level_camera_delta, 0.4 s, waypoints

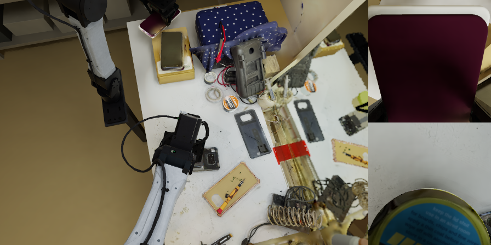R 0 697 133, 7 94 35, 97 2 -22, 75. L -84 640 575, -2 100 -3, 76 -1 -65, 73. Camera 743, 0 96 28, 100 0 0

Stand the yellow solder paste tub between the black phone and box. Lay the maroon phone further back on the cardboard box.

R508487568506502497485 L491494532502545499486
